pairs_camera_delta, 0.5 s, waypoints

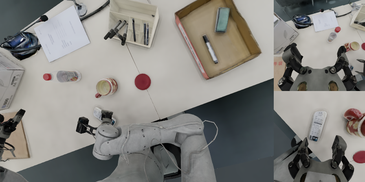R -170 149 755, -25 -15 96, 25 -96 -9, 86. L -525 80 592, 0 -87 50, 97 -11 -21, 120. Camera 771, -21 12 -97

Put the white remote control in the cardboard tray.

R: position x=-11 y=+17 z=+27 rotation rx=-1.8 ry=+2.6 rz=-0.9 grip=+1
